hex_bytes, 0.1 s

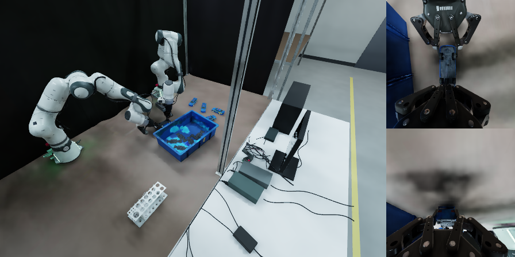R -295 998 1145, 52 71 47, -66 -2 75, 49. L -228 964 1202, -11 99 -9, -65 0 76, 0. Camera 1020, 0 67 75, 100 0 0

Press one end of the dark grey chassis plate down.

800800800800800800E57800800800800800800FFF
